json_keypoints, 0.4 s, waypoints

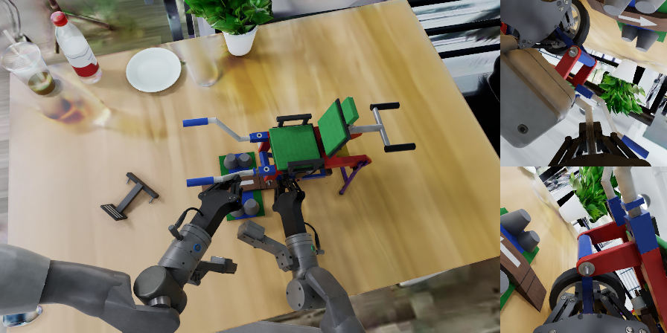R 480 -14 76, 96 27 0, 13 -48 87, 11. L 423 86 176, 91 -34 -25, 19 86 -46, 9. Camera 123 25 878, 43 4 -90, 10 -100 0
{"right": {"points": [364.9, -45.8, 75.4, 478.4, -6.1, 62.0, 482.6, -21.0, 89.2]}, "left": {"points": [314.1, 127.0, 206.8, 425.6, 99.0, 169.5, 419.9, 73.5, 183.1]}}

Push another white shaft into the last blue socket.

{"right": {"points": [365.0, -46.1, 75.6, 479.2, -9.0, 66.9, 481.9, -18.5, 84.3]}, "left": {"points": [316.2, 120.1, 205.4, 426.8, 88.0, 170.1, 422.9, 70.7, 179.5]}}
